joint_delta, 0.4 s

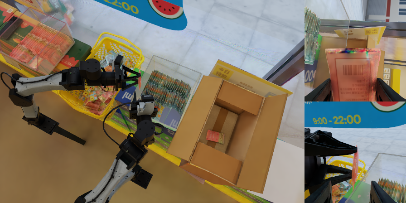R joints -12 47 59 -16 -47 6, 273 -242 511, 82 57 -4, 56 -81 -14, 42. L joints -56 114 118 -17 -1 -92, 336 -188 494, 55 -81 -20, 14 -15 98, 48. Camera 25 -426 1208, 32 17 -93, 46 -89 -1

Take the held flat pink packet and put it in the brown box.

R500500500500500500502 L500501521500492500495
